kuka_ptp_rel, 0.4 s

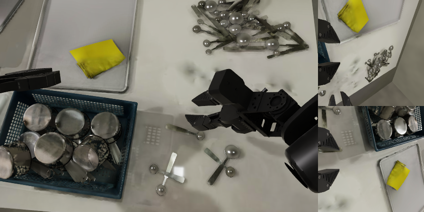R joints -26 -36 33 -143 -18 89 41, 376 -32 128, 21 55 -80, 94 -33 2, 37. L joints 2 44 39 -117 73 89 -28, 405 303 205, 48 -71 -52, -40 -70 59, 39. Camera 154 39 782, 33 3 -95, 8 -100 0

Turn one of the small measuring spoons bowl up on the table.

R: PTP_REL {A1 -9.04, A2 0.99, A3 6.64, A4 6.34, A5 -19.44, A6 -0.02, A7 -15.73}
R: GRIP(37.3)
L: PTP_REL {A1 -1.55, A2 0.23, A3 -2.36, A4 3.53, A5 10.67, A6 -0.03, A7 9.97}
L: GRIP(37.8)
